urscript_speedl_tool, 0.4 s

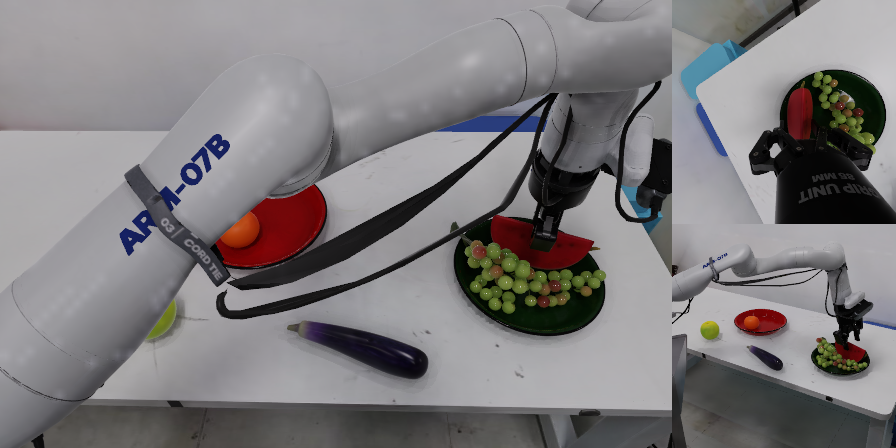R 315 538 467, 18 96 22, -36 28 -89, 58. Camera 611, -1 75 66, 100 2 0

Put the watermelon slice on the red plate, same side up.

speedl(in_tool([-0.004, 0.011, 0.037, -0.02, -0.03, 0.00]), a=5)
rq_move(79)
